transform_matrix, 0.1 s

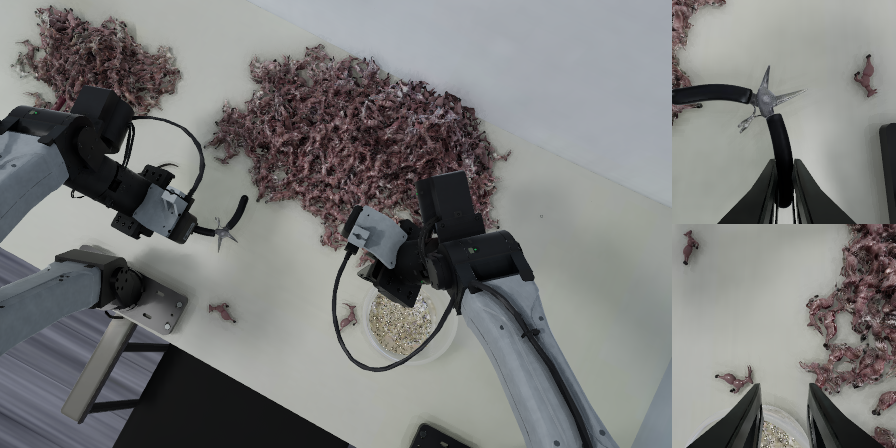R 209 -25 93, -24 48 -85, 97 3 -25, 31. L 140 253 74, -3 -59 -81, -100 -2 5, 13. Camera 152 6 753, 13 6 -99, 45 -89 0
right matrix: 0.094 0.967 -0.238 0.209 0.879 0.031 0.476 -0.025 0.468 -0.254 -0.846 0.093; gripper: 0.031
left matrix: 0.049 -0.998 -0.026 0.140 -0.806 -0.024 -0.591 0.253 0.590 0.050 -0.806 0.074; gripper: 0.013

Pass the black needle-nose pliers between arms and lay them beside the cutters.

right matrix: 0.304 0.951 -0.060 0.234 0.849 -0.242 0.470 -0.039 0.432 -0.194 -0.881 0.096; gripper: 0.038
left matrix: 0.111 -0.993 0.040 0.140 -0.800 -0.114 -0.590 0.272 0.590 0.033 -0.807 0.058; gripper: 0.000
